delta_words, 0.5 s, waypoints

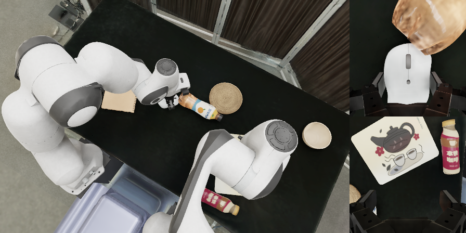R 213 831 104, -2 100 0, -57 -1 -82, 85. L -26 1101 396, 0 100 0, 26 0 -97, 57. Camera 1124, 0 96 28, 100 0 0

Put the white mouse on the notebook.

L left 8 up 21 away 2 tipaway 0 close 40
